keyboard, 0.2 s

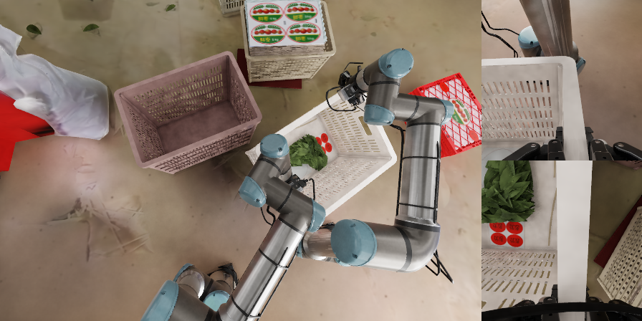R 435 772 449, 4 96 27, -54 -21 81, 27. L 186 805 28, 27 87 -42, -83 0 -55, 27. Camera 1186, 2 98 21, 100 -2 0

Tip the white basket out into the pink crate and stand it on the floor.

R> r2 s1 x27 L> s1 x26
